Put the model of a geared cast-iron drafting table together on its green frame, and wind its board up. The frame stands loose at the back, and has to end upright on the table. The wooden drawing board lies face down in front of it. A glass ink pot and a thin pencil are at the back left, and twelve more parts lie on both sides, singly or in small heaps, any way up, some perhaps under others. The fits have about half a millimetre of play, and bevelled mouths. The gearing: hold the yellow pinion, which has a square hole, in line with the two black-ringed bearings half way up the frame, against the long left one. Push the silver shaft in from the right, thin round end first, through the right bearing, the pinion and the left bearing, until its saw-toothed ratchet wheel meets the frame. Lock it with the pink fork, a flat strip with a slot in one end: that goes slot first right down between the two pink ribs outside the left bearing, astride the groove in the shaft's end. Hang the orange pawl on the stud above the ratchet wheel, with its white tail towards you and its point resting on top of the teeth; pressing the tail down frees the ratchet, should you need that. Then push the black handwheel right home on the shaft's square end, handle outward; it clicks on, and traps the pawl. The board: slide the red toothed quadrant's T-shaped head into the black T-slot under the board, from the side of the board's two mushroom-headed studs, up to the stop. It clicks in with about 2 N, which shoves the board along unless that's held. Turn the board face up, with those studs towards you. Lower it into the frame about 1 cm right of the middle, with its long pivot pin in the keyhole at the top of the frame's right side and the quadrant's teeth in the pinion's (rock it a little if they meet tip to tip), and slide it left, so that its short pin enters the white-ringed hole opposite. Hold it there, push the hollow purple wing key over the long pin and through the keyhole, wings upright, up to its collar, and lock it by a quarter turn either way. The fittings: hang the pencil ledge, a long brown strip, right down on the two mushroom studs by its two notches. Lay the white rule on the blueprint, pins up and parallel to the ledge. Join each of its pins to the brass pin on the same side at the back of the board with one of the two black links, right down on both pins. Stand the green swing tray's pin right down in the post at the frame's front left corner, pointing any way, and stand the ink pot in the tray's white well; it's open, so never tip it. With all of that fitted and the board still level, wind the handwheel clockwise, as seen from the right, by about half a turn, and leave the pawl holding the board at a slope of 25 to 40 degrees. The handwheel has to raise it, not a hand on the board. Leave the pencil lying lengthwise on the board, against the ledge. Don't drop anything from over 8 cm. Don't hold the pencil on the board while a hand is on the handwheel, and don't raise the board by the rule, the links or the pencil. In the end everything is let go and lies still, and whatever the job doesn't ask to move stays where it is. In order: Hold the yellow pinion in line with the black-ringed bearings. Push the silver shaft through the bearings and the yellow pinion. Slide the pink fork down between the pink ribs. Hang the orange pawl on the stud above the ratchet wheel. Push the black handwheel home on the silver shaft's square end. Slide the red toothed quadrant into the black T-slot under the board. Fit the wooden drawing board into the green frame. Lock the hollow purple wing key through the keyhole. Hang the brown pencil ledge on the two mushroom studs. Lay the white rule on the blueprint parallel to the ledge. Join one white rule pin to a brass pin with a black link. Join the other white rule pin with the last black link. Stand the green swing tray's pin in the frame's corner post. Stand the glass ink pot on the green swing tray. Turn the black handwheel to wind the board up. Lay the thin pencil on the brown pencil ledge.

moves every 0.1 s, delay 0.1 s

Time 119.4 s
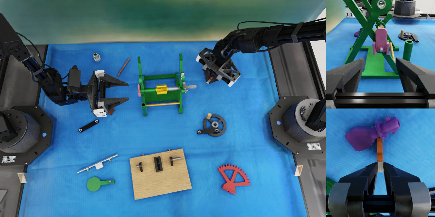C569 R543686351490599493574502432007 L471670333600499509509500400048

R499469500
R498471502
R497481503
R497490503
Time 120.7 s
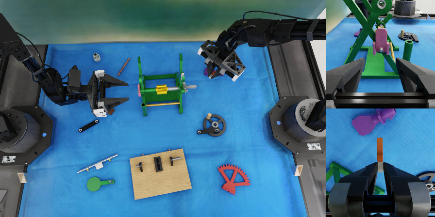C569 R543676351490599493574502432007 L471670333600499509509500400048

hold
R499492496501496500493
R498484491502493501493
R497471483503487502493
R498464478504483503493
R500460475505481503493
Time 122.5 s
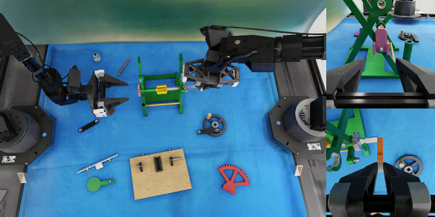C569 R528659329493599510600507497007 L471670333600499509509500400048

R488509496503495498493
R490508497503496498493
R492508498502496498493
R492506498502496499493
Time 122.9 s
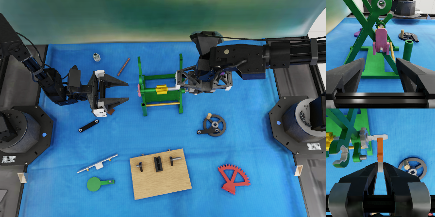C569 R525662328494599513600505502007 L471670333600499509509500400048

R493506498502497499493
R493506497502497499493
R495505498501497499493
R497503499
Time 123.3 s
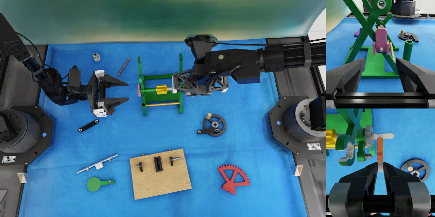C569 R523663326494599515600505505007 L471670333600499509509500400048

R498502500
R499502501
hold
hold
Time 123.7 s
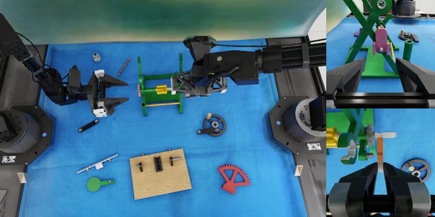C569 R522663326495599515600505506007 L471670333600499509509500400048

hold
hold
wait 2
L509500501
L516500501
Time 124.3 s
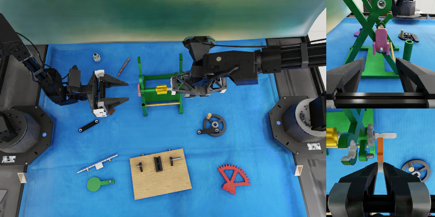C569 R522664326495599515600504507007 L472671333600500509509500400048

L516499500
L516498500501501499500
L515498502
L515498502
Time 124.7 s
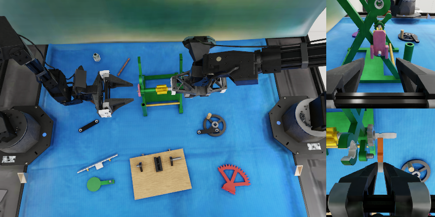C569 R522664326495599515600504507007 L477671333600500508508501400048

L512498502
L511498502
L511498502
L512499502
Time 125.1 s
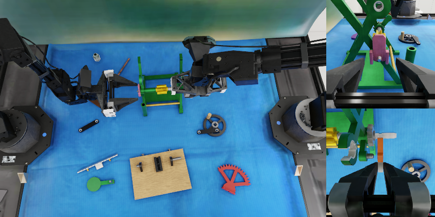C569 R522664326495599515600504507007 L479671333600500508508501400048

L511498501
L509498501
L505499501
L504499502
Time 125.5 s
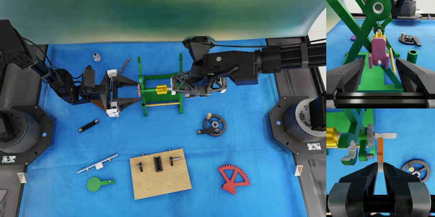C569 R522664326495599515600504507007 L482671333600500507507501400048

L503499502
L503499502
L503499502
L502499502
hold
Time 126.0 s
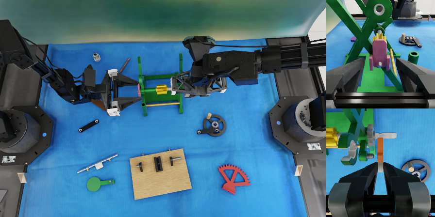C569 R522664326495599515600504507007 L482670333600499508508501400048

hold
hold
L500500500500499500476
L500500500500499500476
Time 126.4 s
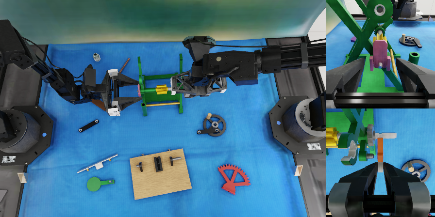C569 R522664326495599515600504507007 L482670334600499508508501400038

L500500499500500500486
L500500500500500500494
L500500499500500500494
L500500499500500500494
L500501500500500500504
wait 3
R499499500
R497498501
R498498501
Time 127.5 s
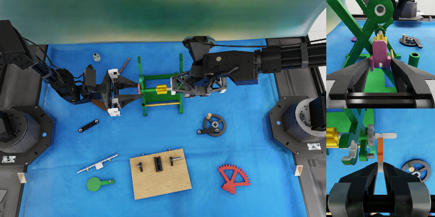C569 R522663327495599515600504507007 L483670334600499508508501400030

hold
hold
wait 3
R498500500500499501493
R498501499
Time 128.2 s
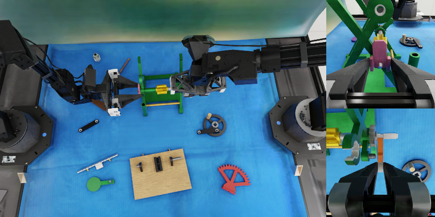C569 R522663327495599515600504507007 L483670334600499508508501400030

R497501499500499502493
R497501499
R497500499
R497500499501500502493
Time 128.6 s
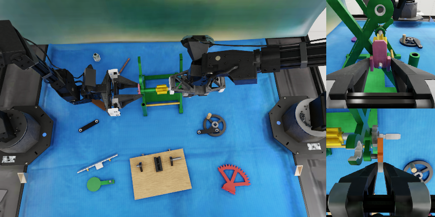C569 R521663327493599515600506508007 L483670334600499508508501400030

R496501499
R496500498
R496500498
R496500499
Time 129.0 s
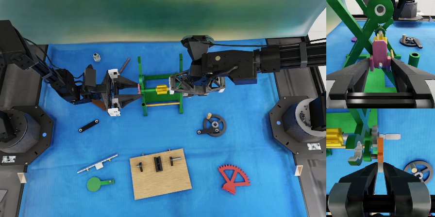C569 R521663327493599516600506507007 L483670334600499508508501400030

R496500499
R496500499
R496500498
R496500499
R496500499
R496500499
R496500499
R496500499
R496500499
R496500499
R496500499
R499500499
R502500499500500500493
R503499499
R503500498499499499493
R502500497
R501500497
R500500498
R499500498500499501493
R498499498
R497499498
R496499499500499502493
R496500498
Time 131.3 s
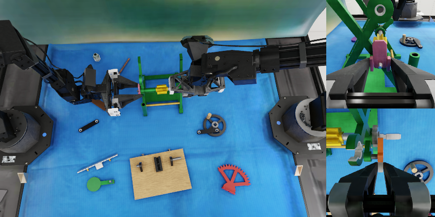C569 R520664327493599515600506508007 L483670334600499508508501400030

R498499499
hold
hold
hold
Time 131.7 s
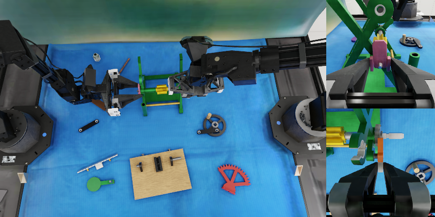C569 R520664326492599515599507508007 L483670334600499508508501400030

R498500500
R497500500501499499493
R497501500500500498493
R497500500500500497493
R497500500500500497493
R497500501500501496493
